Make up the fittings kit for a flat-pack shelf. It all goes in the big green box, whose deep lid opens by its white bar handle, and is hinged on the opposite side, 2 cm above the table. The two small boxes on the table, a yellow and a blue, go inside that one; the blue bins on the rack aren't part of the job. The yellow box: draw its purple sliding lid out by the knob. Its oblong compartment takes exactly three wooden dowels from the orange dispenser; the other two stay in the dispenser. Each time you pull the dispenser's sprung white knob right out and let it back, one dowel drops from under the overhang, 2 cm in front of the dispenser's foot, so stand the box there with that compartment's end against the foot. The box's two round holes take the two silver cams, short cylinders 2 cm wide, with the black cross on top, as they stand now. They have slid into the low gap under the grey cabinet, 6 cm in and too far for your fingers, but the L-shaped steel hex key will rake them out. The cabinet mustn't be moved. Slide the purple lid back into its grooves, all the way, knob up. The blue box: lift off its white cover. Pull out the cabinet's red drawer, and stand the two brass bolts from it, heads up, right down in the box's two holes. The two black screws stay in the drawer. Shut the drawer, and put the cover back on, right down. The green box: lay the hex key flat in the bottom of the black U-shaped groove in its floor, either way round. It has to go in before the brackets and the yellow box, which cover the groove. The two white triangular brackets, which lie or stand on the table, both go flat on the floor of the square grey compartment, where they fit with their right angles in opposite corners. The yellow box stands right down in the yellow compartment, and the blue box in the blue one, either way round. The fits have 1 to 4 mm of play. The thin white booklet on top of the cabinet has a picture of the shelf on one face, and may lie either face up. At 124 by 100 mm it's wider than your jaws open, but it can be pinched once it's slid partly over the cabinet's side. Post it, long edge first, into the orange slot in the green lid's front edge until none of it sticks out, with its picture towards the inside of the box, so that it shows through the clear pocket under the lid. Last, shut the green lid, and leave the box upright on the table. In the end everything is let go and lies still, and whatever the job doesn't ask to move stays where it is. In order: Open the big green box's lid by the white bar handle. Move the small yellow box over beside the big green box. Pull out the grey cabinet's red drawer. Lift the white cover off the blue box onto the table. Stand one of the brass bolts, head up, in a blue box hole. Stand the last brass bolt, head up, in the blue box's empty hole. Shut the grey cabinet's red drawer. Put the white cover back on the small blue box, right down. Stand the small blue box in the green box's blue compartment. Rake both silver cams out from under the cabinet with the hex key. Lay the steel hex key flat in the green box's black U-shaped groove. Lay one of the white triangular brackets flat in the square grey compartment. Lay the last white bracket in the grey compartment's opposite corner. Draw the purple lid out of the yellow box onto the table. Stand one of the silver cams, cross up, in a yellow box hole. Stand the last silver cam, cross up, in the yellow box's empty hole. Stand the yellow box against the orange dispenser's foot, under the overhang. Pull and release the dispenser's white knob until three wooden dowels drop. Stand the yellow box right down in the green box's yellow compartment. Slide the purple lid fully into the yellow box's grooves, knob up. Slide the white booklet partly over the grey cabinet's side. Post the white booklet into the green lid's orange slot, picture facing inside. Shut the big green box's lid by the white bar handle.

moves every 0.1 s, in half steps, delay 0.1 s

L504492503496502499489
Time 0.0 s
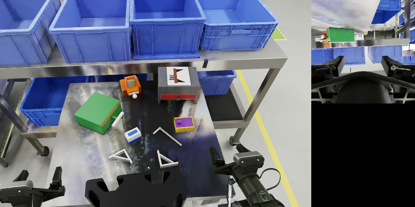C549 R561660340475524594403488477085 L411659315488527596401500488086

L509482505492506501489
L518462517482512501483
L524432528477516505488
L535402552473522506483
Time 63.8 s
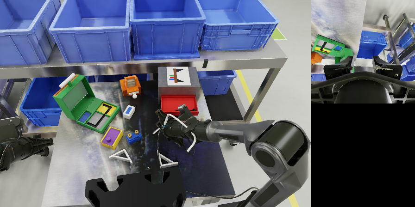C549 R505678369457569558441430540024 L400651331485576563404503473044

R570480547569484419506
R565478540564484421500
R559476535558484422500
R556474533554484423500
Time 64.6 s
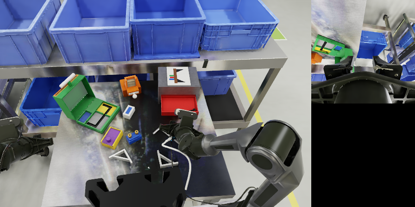C549 R524679374486559580403474503035 L400651331485576563404503473044

R521464523532492460500
R515464522531494468500
R509466524528496478500
R507466523525498481500
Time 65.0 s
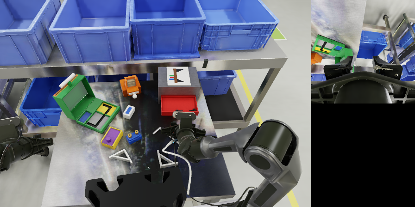C549 R527678375493555583400491497035 L400651331485576563404503473044

R505466523524498485500
R505466523524498485500
R503466523524498487500
R503466523522498489500
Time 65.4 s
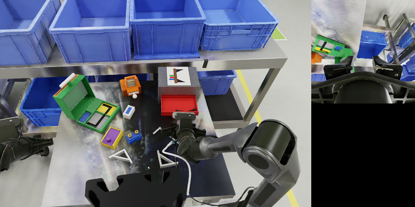C549 R528678375494554584400494497035 L400651331485576563404503473044

R503470519519498493500
R504474515515500494500
R504482511510502498500
R503490505
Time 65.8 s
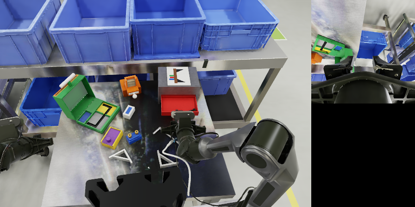C549 R528675378495548587400499494035 L400651331485576563404503473044

R502494502
hold
hold
hold
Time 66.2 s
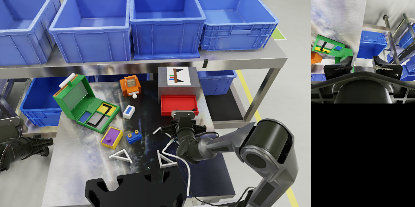C549 R529674378495547588400500495035 L400651331485576563404503473044

R501502510
R501506520
R498510528
R499512534
R498514530
R496514524
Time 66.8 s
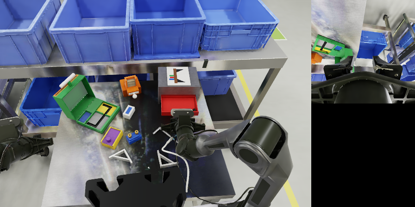C549 R528676382496546589400500495035 L400651331485576563404503473044

R498510514498498502493
R499504508498500502493
R501502504
R501500504
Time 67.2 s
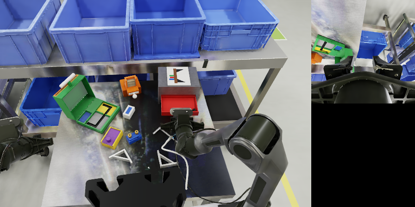C549 R528677384495546589400500494029 L400651331485576563404503473044

hold
hold
hold
hold
R502498500500500502471
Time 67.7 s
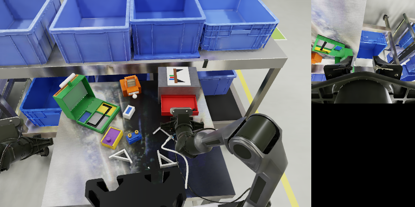C549 R528677384495547588400500494029 L400651331485576563404503473044

R502498500500500502471
R500496516502500502483
R499494534502500502483
R498492556502500502483
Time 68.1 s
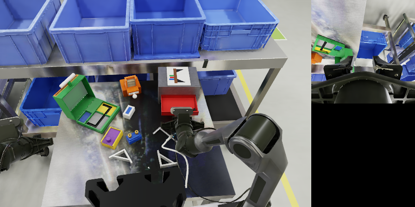C549 R528677386495547588400500495018 L400651331485576563404503473044

R498490570
R497486576
R496484578
R495482572504500503490
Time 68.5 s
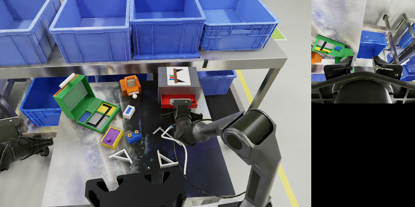C549 R528677396495547588400500495018 L400651331485576563404503473044

R496482566
R497484550
R496486538
R496492528
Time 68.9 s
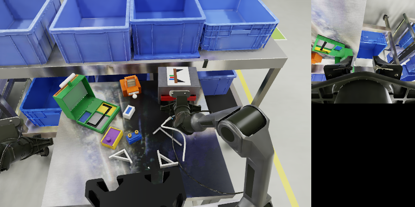C549 R528677406495548588400499495018 L400651331485576563404503473044

R497496522502498500490
R498496514
R497496508
R497496504
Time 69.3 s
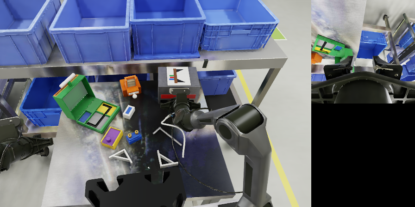C549 R528677409495547588400499495018 L400651331485576563404503473044

R497496504
R497496504
R497496504
R497496504
R497496504
R497496504
R497496504
R497496504
R497496504
R497496504
R497496504500498500517 L519490505502508498500
R497496504500498500517 L537480510503514496500
R496488487500498502514 L575458515505526493500
R495478469 L605440516508536489500
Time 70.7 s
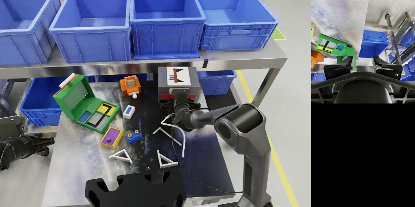C549 R528678409495548588400499495033 L403649333488576564403504477044

R494456459501492508500 L641418503511548483500
R496438457500486514500 L665404490513556482500
R505410450492476525500 L672388497509558481500
R516392444487466530500 L668378511506558485500
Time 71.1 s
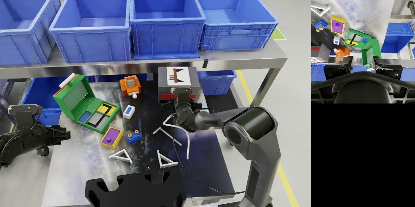C549 R527674405491548587400496492034 L421638336508572569401510500044

R553398413477466521500 L635392558499542490500
R582414381468470509500 L607416597494528497500
R603454364463482492500 L584448632493516503500
R576490398469494489500 L551474590495508503500
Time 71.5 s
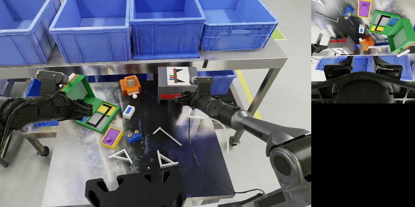C549 R536653392468553578405480475034 L446619349530570565405514528044

R588514398466504483500 L544482598497506506500
R594522401468512481500 L548492612497506508500
R603522394469518479500 L560496638499506508500
R590522408475520480500 L566522639499506510500
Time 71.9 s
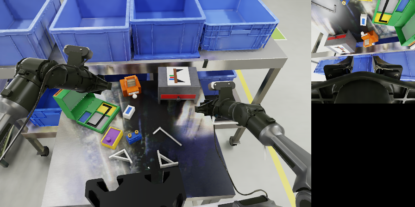C549 R552650374475567570403488478034 L454619371529574561406511532044

R580522421478518483500 L567536633499506510500
R555520441483514489500 L564558615499504510500
R534522459487510494500 L560572602497504510500
R513524478488506498500 L544594561490502511500
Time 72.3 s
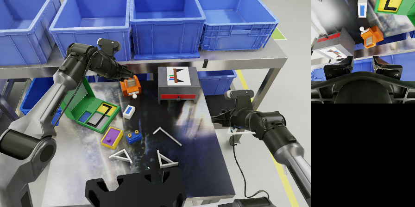C549 R566648362490573567401498488034 L465634396526579555406507535044

R502526488490504502500 L526606530486502512500
R495526495489502504500 L507606491482500512500
R492526497491502505500 L498598473480500509500
R492526497491500505500 L491580464483500508500
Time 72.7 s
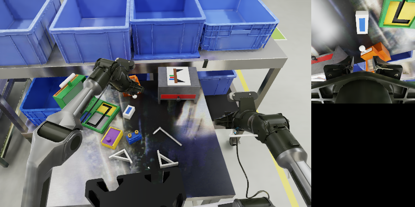C549 R569648360493574567401500490034 L469663401519589541407504535044

R492526497491500505500 L489568462485500506500
R492522499491500505500 L493534469491500505500
R494516501493500503500 L496504475498500502500
R496510501 L498472484
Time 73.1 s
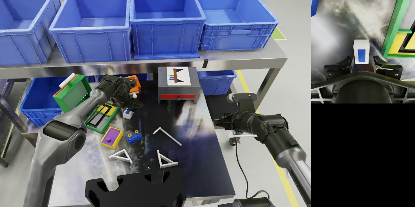C549 R568650359492575565400498490034 L466682395515594530406504535044

R496506499 L502452488506500499500
R498504500 L503442492506500499500
L503440492506500499500
L503440492506500499500
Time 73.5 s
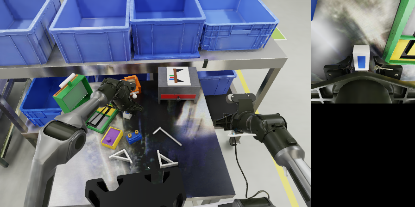C549 R568651359492576564400497490034 L466685395514595529406504534044

L501438490506500499500
L501442492506500499500
L501454494
L499476496
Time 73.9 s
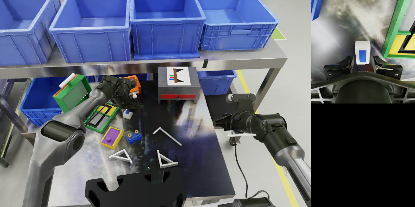C549 R568651359492576564400497491034 L467681394515594531406503535044

L499494496
L498502498
hold
hold
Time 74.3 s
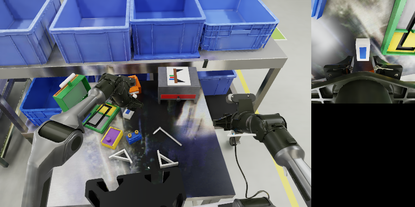C549 R568651359492576564400497491034 L466677394515594532406503535044

hold
L500512502
L502522502
L501532504
L502540510
L504538511
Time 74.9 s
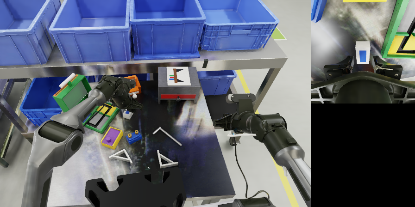C549 R568651359492576564400497490034 L466680393514594531406503535044

L504534511
L503524509
L503514507
L503510507
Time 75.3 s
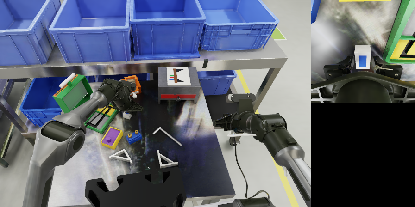C549 R568651359492576564400497490034 L466684394514594531406503535044

L503508507
L503506507
L503506507502500498460
L501506504500500498460
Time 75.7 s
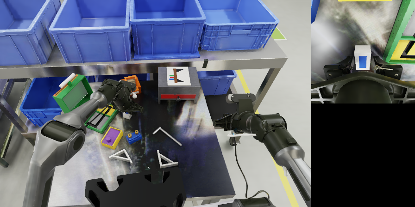C549 R568651359492576564400497490034 L466684394514594531406503535038

L502502502500500498469
L500502502500500500469
L500502502500502500469
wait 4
L501484496
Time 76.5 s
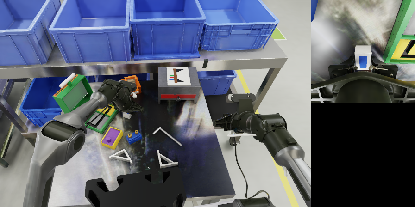C549 R568651359492576564400497490034 L467685395515594532406503535032

L503468492500504500490
L513460468498518500490
L522452445496532501490
L534446406496550501490
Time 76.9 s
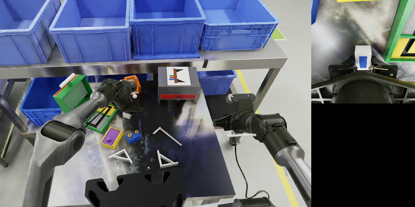C549 R568651359492576564400497490034 L467683393516594530408503539032

L543450377494564501490
L540456368496568499490
L535460374500566498490
L526470395502554498490
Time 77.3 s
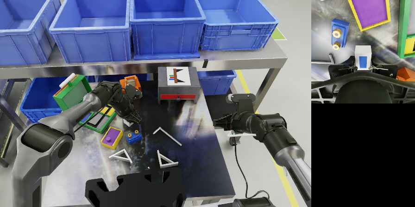C549 R568651359492576564400497490034 L472675378524595521426504567032

L521478412505544497490
L515498442503528496490
L512514463500516498490
L509516479498506498490
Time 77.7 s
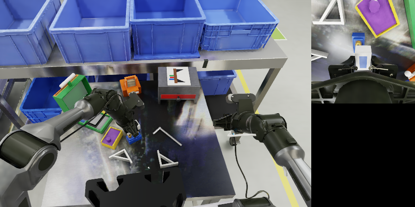C549 R568651359492576564400497490034 L474672367529594518445501583032

L508512485
L508506487
L508502487
L508502487
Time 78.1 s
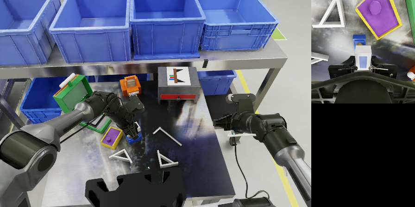C549 R568651359492576564400497490034 L474673366529594518446501584032

L506502489
L503502492
L501502496
hold
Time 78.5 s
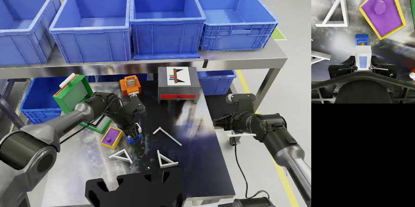C549 R568651359492576564400497490034 L475673365530594517446502584032

hold
L499504496
L497506495
L499504496
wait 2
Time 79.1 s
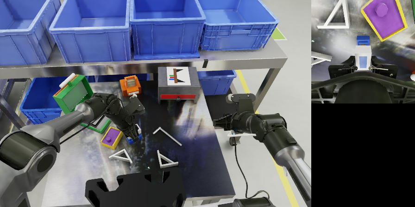C549 R568651359492576564400497490034 L475674364530594516446503584032

hold
L500500502
hold
L500508502
L500514502
L500512502
L499514504
L499516504
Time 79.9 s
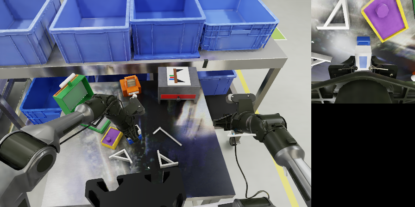C549 R568651359492576564400497490034 L475675364531594517446503584032

L499514504
L499512504
L500512502
L500510502
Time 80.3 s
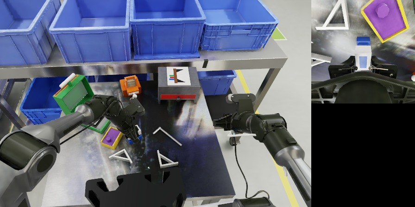C549 R568651359492576564400497490034 L475675364531594517446503584032

L500510502
L500510502
L500508502
L500506502
hold
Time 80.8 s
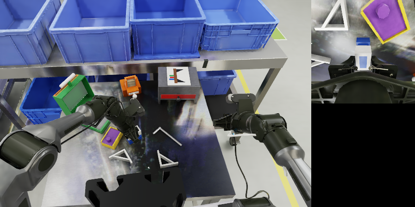C549 R568651359492576564400497490034 L475676364531594517446503584032

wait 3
L500506502
L500514502
L498518502
L493520503
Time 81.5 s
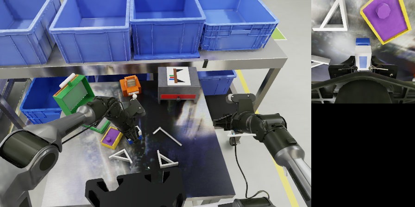C549 R568651359492576564400497490034 L475678365531594517446503584032

L493512503
L495506503
L496504501500498500514
L496504501500498500513
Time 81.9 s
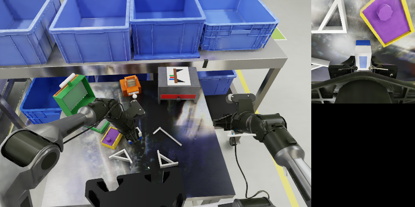C549 R568651359492576564400497490034 L475680365531594516446503584032

L496484501500498500511
L496466501
L501458496503514509500
L503452494508528515500
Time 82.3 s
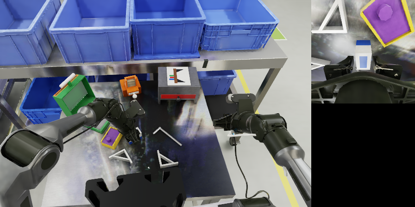C549 R568651359492576564400497490034 L475679365531594516447503585043

L499456494513546524500
L501462490516562531500
L499468492518572539500
L495474493520578543500
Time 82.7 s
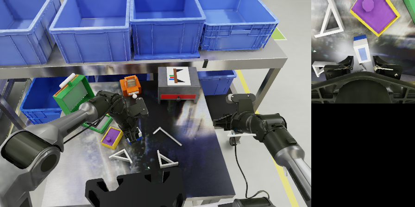C549 R568651359492576564400497490034 L476673366524596515469493595043

L491484495519580547500
L488492496517580549500
L486498498515580551510
L484502500512578552510
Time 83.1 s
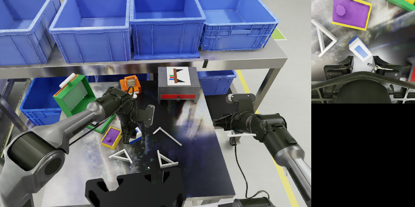C549 R568651359492576564400497490034 L478669367510598517516482597046

L482504501510576552513
L481504503510574554509
L481502505509566550512
L481500507507558546508
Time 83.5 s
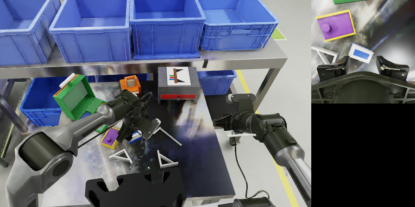C549 R568651359492576564400497490034 L480670368495598521558486580062

L481498507506546539507
L481496507505538535500
L481492507504528529500
L481490505504520525500
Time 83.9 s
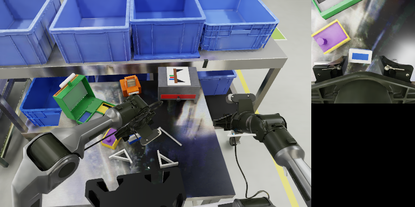C549 R568651359492576564400497490034 L482671369487596525579494561071

L479488505503510519500
L479488505504506515500
L479488505502502512500
L481488505504502513500
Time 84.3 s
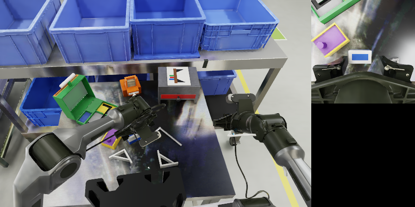C549 R568651359492576564400497490034 L482671369485595527583497556071

L479488505504500513500
L483490504503500509500
L490494502
L496496501
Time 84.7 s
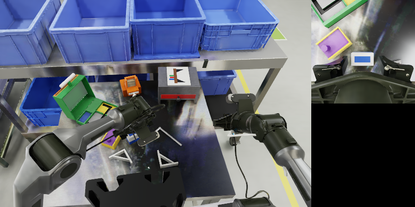C549 R568651359492576564400497490034 L480671369481594528583501555071

L498496502
hold
hold
hold
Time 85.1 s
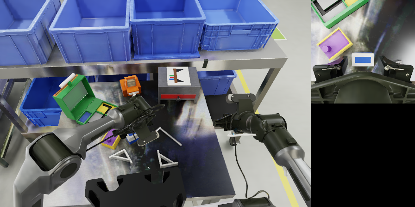C549 R568651359492576564400497490034 L480670369480594528583501555071

L498514502
L495528505
L493544507
L493558507
L495560507500502502500
